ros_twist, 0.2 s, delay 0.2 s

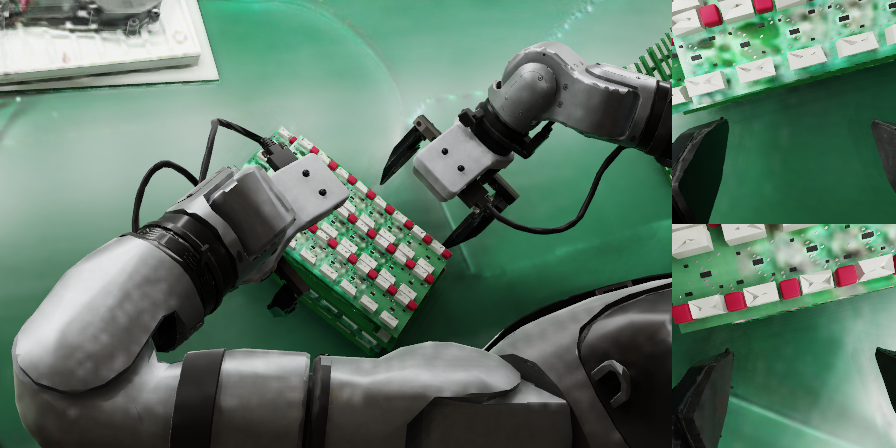R 240 -78 32, -18 35 -92, 91 41 -2, 80. L 213 107 41, 12 -38 -92, -93 -37 3, 79. Camera -30 373 724, 33 -44 -84, -33 -88 33

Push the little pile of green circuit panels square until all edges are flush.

right_twist: {linear: {x: -0.045, y: -0.046, z: -0.002}, angular: {x: -0.02, y: 0.00, z: -0.28}}
right_gripper: {position: 0.079}
left_twist: {linear: {x: 0.046, y: 0.044, z: -0.003}, angular: {x: -0.01, y: 0.01, z: -0.28}}
left_gripper: {position: 0.080}
